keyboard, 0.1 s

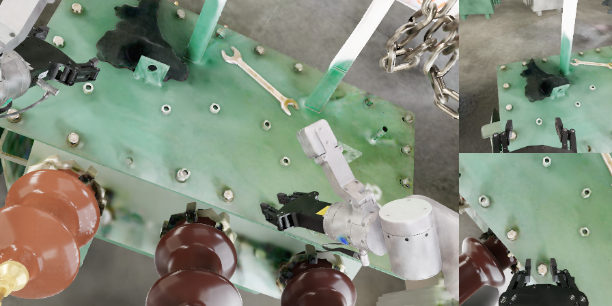R 321 660 241, -27 87 42, 84 0 55, 31. L -38 549 385, 36 58 73, 90 0 -44, 70. Camera 698, 31 86 42, 94 -34 0

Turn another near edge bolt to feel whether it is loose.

R> d2 s1
